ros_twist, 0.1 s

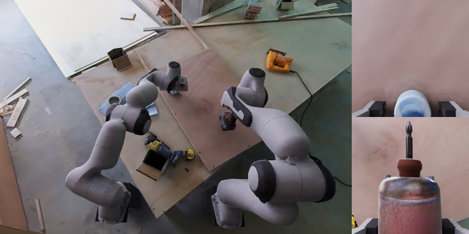R 452 -344 317, -1 0 -100, 16 -99 0, 53. L 700 13 72, -1 0 -100, 0 -100 0, 53. Camera -93 -6 1224, 45 0 -89, 3 -100 2

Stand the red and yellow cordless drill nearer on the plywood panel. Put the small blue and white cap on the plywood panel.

right_twist: {linear: {x: 0.003, y: 0.003, z: -0.042}, angular: {x: 0.00, y: 0.00, z: 0.00}}
right_gripper: {position: 0.012}
left_twist: {linear: {x: 0.001, y: 0.024, z: 0.071}, angular: {x: 0.00, y: 0.00, z: 0.00}}
left_gripper: {position: 0.054}
